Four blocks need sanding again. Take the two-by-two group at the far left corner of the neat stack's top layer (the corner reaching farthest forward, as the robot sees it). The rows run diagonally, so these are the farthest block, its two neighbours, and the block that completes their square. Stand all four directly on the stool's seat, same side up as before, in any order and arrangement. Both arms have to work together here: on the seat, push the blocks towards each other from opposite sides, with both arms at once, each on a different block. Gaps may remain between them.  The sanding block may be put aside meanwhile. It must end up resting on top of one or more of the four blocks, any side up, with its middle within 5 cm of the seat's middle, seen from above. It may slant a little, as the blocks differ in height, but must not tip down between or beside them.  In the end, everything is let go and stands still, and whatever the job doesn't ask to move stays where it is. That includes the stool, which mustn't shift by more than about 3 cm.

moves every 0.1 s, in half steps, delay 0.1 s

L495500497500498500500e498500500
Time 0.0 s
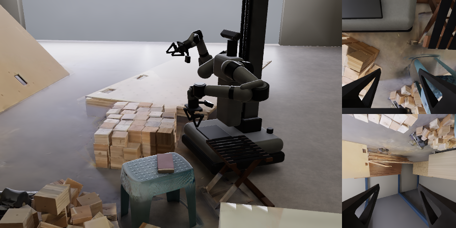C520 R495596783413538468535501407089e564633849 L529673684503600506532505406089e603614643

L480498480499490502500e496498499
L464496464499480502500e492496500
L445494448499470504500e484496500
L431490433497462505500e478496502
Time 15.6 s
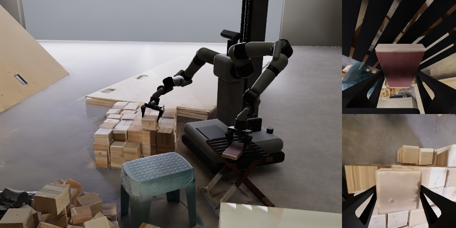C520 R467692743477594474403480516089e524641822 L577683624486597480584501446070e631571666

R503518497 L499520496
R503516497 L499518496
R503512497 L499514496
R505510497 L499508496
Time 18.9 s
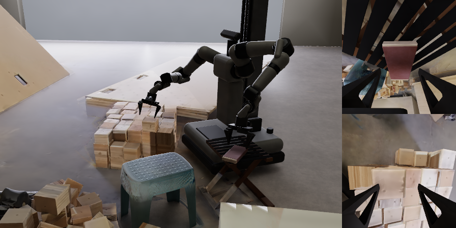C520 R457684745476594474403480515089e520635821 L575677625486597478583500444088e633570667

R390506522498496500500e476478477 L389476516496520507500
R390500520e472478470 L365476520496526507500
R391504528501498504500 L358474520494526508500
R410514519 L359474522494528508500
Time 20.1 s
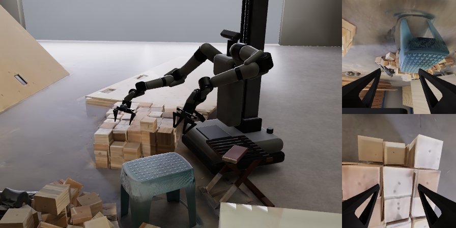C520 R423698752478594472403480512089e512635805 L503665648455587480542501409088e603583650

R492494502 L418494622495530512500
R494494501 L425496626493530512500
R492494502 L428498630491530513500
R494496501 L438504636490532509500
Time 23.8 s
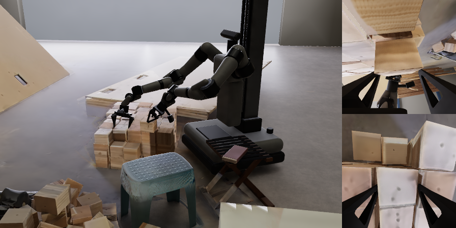C520 R421707753487595471401490512089e509634795 L467691742437577507476489403089e548620673

R500512500499500490500 L498504490512498497500
R501508498499500490500 L500506494514498497500
R501506498 L500504494512498497500
R501504498 L500506492510498498500
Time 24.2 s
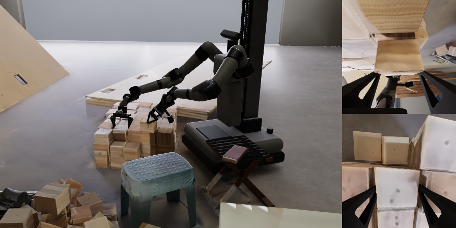C520 R420709753492595470401496512089e508632790 L467691742438577513476497403089e550621672

L499502494506498499500
L498502492
R504502499 L498500492
L498500492
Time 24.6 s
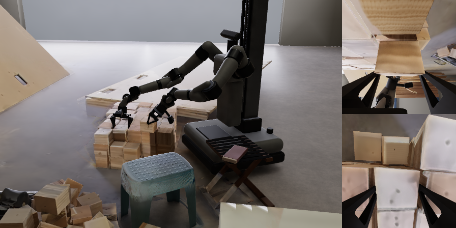C520 R420709753492595470401496512089e507631789 L467692742438577515476500403089e550622671

L498500492
L498500492
L499500494
L499502496
L501502496
L501500496
hold
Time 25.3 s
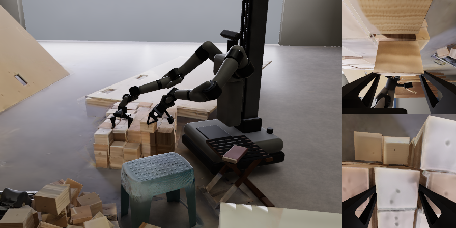C520 R420709753493595470401496512089e507631789 L467692741438577515477500403089e550622671

hold
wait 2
R500506500 L500506502
R500508500 L500514500
R500512502 L500512502
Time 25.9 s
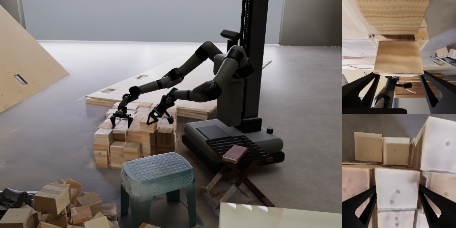C520 R421709753493595470401497512089e507631788 L467692741438577515477501403089e551622671

R500510500 L499508502
R500508500 L499504502499502502460
R502508500 L498504500498500500460
R502506501 L498502500498500500460
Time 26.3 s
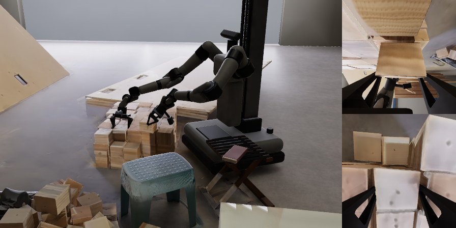C520 R420710753493595470401496512089e507631787 L466693741438577515478501403081e551622671

R502506501 L499502502500500500460
R501506504 L500504500500500500460
R501506504500502500460
R502506501502500500460
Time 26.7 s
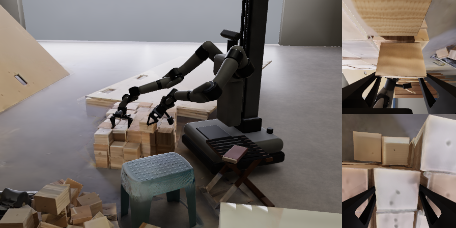C520 R420710753493595470401496512088e507631787 L466693741438577515478501403081e551622671

R500506502500500500460
R502506501500500500460
R502506501500500500460
R502506501 L500488500
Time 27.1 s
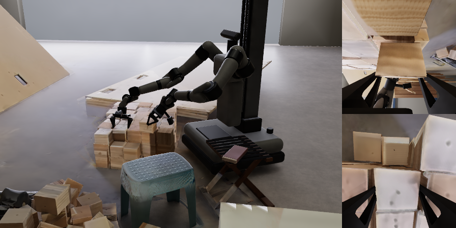C520 R420710753493595470401496512088e507631787 L466693741438577515478501403081e551622671

R502506501 L500474500
R502496500 L501448498
R501486498 L505424495
R501472498 L507416461500494502490
R497460497 L514428426499486502490
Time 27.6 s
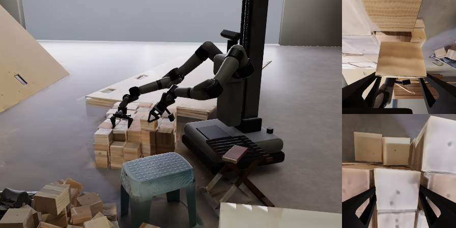C520 R421709752493595470401497512088e507631789 L468683738439578515479502402081e554617667

R492440500 L526450384498478499490
R489420497 L529454365498476499490
R486406493 L528448361500474500490
R485402491 L529448363500474502490
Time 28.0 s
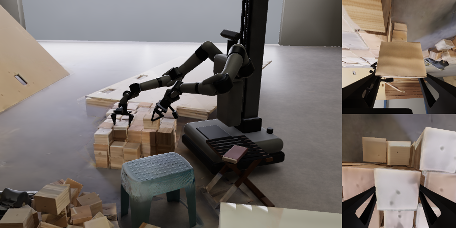C520 R422700751494595470401498512088e508629794 L474677713440580503495500400081e566607657

R490404492501496504490 L531450364500476502490
R496406493501494504490 L532452366500478502490
R522430490499472504490 L529454365500478502490
R545454489499450502490 L529458365500478502490
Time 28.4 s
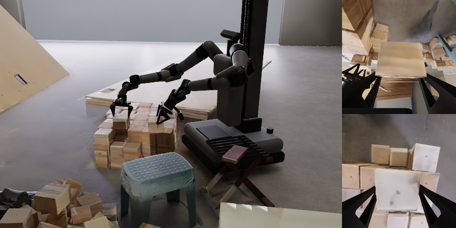C520 R423686749495595470400496504088e508625801 L481671686441581493512500401081e581597650

R569482495500436502490 L529464365500478502490
R578496499502432501490 L531470362499478502490
R582500498502428501490 L530476358499480502490
R578496497502430501490 L530480360499482502490
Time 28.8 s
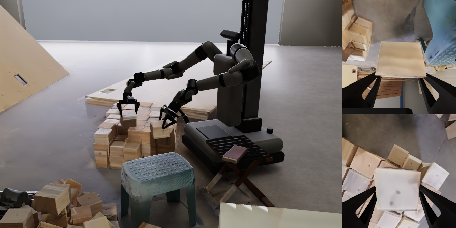C520 R439686746509595471410496457088e510624810 L487668659443580485527501404081e592591649

R575488493500430502490e504470524 L528484361499482502490
R574488491500430502490e502466514 L531492362497484503490
R571486494503430503490 L531494362497484505490
R566484493501432504490 L531494362499484504490
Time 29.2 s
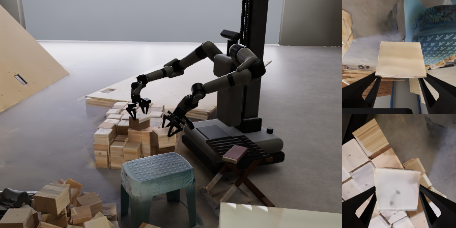C520 R456688745523595479441496419088e511621814 L493667632444579477538500408081e597589648

R560484491501438504490 L531494362499484502490
R552490493501446504490e494470491 L529492363497484503490
R534490495501462504490e491462490 L516494376499488502490
R515482494499476504490 L502498388500490502490
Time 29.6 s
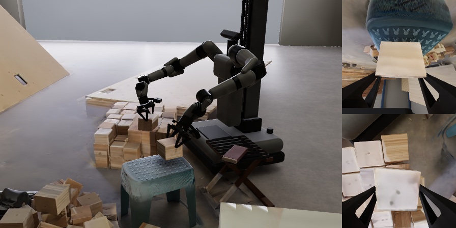C520 R469689745529595491476498403088e511619814 L501668602446578468550499413081e595592647

R496474493497490505490 L473500418
R496482493 L454502442
R497486495e496470491 L452502467503504503490
R499486494e495464489 L459500484
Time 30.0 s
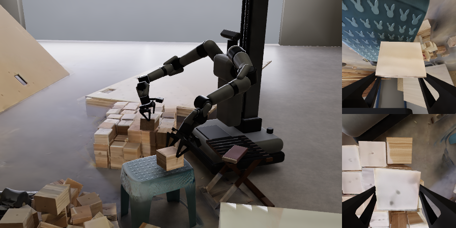C520 R469688744528596491479496402088e511617813 L497668584447578466553499415081e587598647

R492480494 L475498500
R489478490 L483492506
R497488495 L488486509
R501496498 L489486507
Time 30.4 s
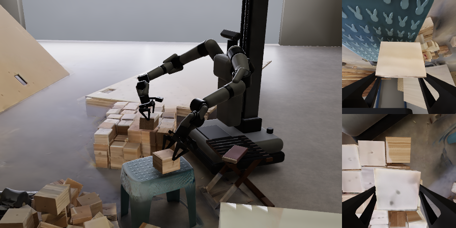C520 R468686744527596490479495402088e510614812 L495670584447578467552500415081e582601647

L489486507
L489486507
L489486505
L491488504
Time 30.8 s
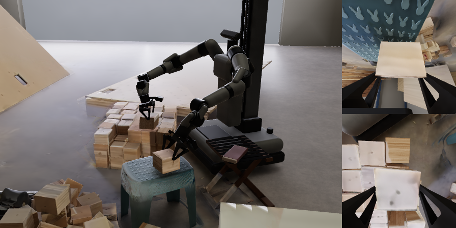C520 R468685744527596490480496402088e510613812 L494669584446578468552500415081e582601647

L494492501
L499498502
hold
hold
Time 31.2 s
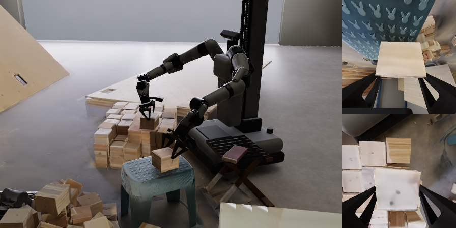C520 R468686744527596491480496402088e510613812 L493668585446578468551501414081e582601647

hold
hold
R501508498 L497508497
R503516495500496500490 L490518494
R503522497 L488524493
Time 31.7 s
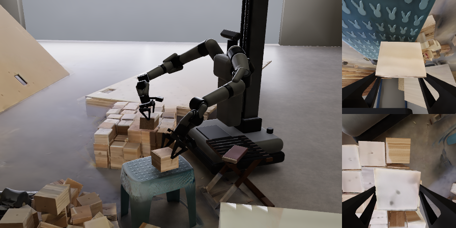C520 R468686743527596490481495402088e510613812 L493668584445577467552500414081e581602648

R504526499 L489532499
R500524502e498496490 L495530503
R499520502e498490490 L499524502
R499508502 L500520500
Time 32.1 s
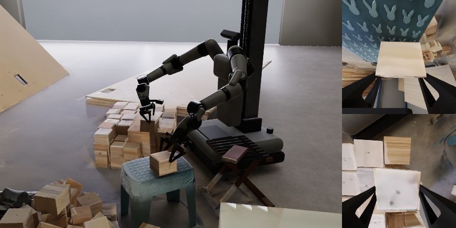C520 R468690743528596490481495402088e510614810 L491673584446578468551500414081e578605648

R500504502 L499518496
L499512496
R499502502 L498506499
R499504504 L500506500
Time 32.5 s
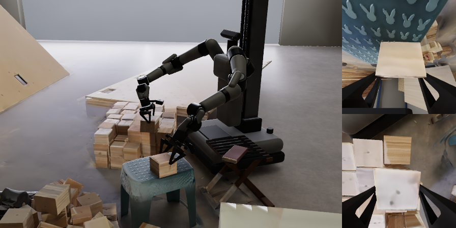C520 R469690743528596490482495402088e509613809 L491675584446578468551500414081e577606649

R499504504 L500506500
L500506498
L501506498
L500504500
L500504502
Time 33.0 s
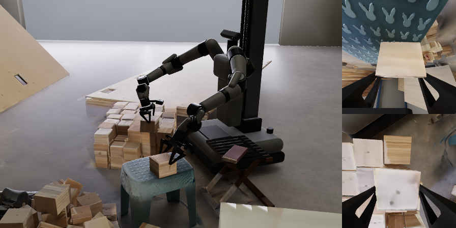C520 R468690743527596490482495402088e509613809 L491675583446577468551501414081e577606649

L500504502
L502504500
L502504500
hold
R500500500500500500514 L500502500500500500514
L500502502500500500509
L500502502500500500509
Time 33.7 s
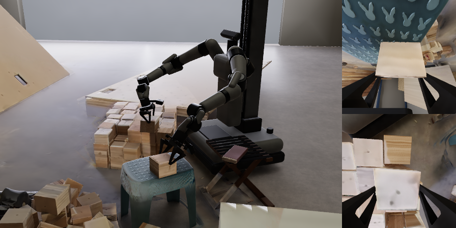C520 R468690743527596491482495402088e509613809 L491675583445577468551501414085e577606649

L502500500
hold
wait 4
R500488502 L502488501
R500476502 L505476505
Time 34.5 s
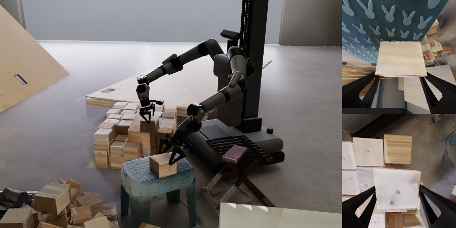C520 R468690742527596490482495402089e509613810 L490674584444577468551502414088e578605648

R500456500 L513460503
R499446502 L519448501
R490452511500512502500 L531444509
R483464521500524502500e512456522 L543450514
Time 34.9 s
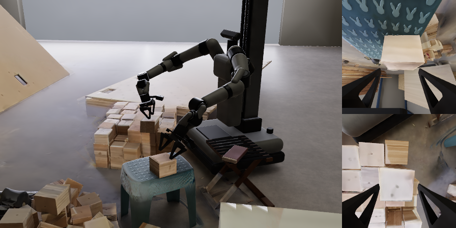C520 R468681742527596489480494402089e510608812 L493666587444577469551502414089e584599647

R470484537499544502500e517460535 L547462538498502499500
R457494542495560505500 L543466557498504499500
R451500552495570505500 L512480594498508499500
R454504553495572503500 L488488608498510499500
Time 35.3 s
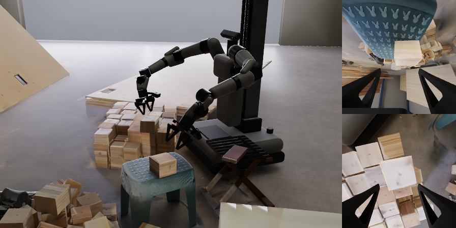C520 R461680749518596478445491417089e514602818 L500661600445578471548501412089e595591647

R453502551495572503500 L472494625500514500500
R451500552495574503500 L469498630500516500500
R451502552495574503500 L474496624498514500500
R451502552495574503500 L474498624500514498500
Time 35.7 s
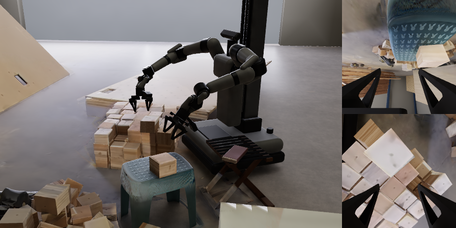C520 R451680758502595468411487456089e517599824 L493662626443579477538501407089e598587649

R453504551495574503500 L471498629500514498500
R453504551495574503500 L468498632500514500500
R462508545495564503500 L464502643502518500500
R468504535495554503500 L465504639500518500500
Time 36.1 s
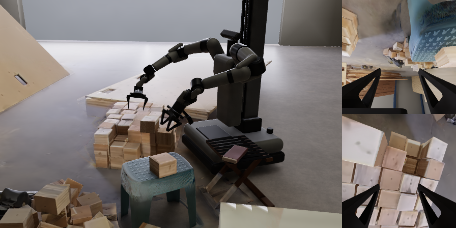C520 R441681768482593469402483506089e519599826 L489662651442580482529500404089e595587649

R479502522496536501500 L465504639496520501500
R486502516498524500500 L466506643496522501500
R492502508498512500500 L466508641492524502500
R497504503 L463508639490524502500
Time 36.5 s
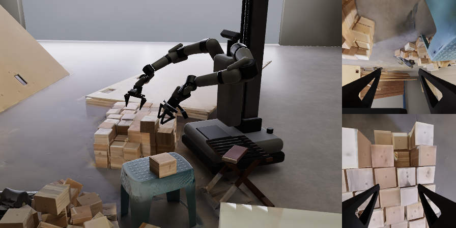C520 R438680772476593471405482524089e519600827 L483664678441580488516497401089e585591650

L464510643488528503500
L464510643487530505500
L467514645484532504500
L466518643484532502500
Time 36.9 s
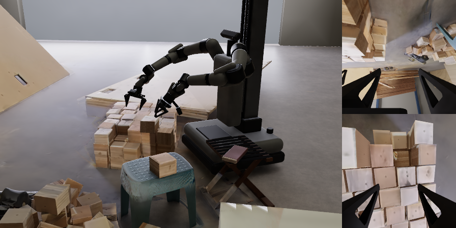C520 R438681772476593471405483524089e519600827 L476666705437577493498488401089e570598655

L468518632484528504500
L472520625486526503500
L483526610490518502500
L487530596494512501500
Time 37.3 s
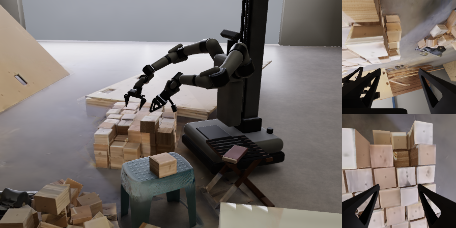C520 R438681772476593471405483525089e518600827 L470669729434575496482480404089e555604664

L492534583496506501500
L493534576
L496528559
L497520544
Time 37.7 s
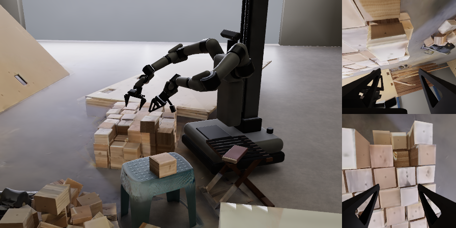C520 R438681772476593471405483525089e518600827 L470676743435576497479478405089e548610672

L494508518
L495504505
hold
hold
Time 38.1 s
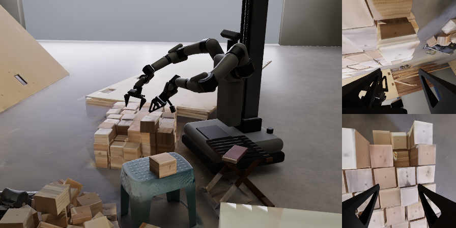C520 R438681772476593471405483525089e518600827 L469677745434575497479478405089e546612675

hold
L498512499
L500522498500502500500
L501528498
L501528498
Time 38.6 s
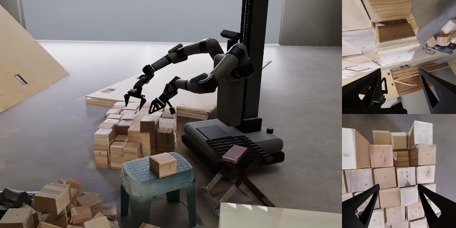C520 R438681772476593471405483525089e518600827 L469680744434575496479477405089e546614675

L502530501
L501530504
L499526502
L498522500
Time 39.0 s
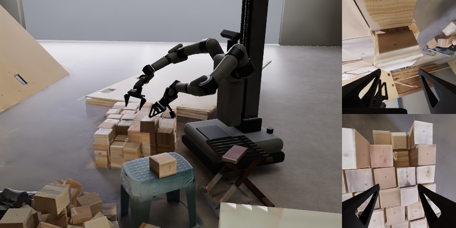C520 R438681772476593471405483525089e518600827 L469686744434575496479477405089e546616675

L499514494
L498508490504502499500
L497502486506500500500
L495502481506498500500
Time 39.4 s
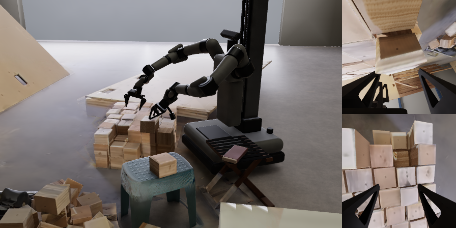C520 R438681772476593471405483525089e518600827 L469688744434575499478480405089e547617675

L497504482510498498500
L498504490512500497500
L498502490514500497500
L498500490514500498500
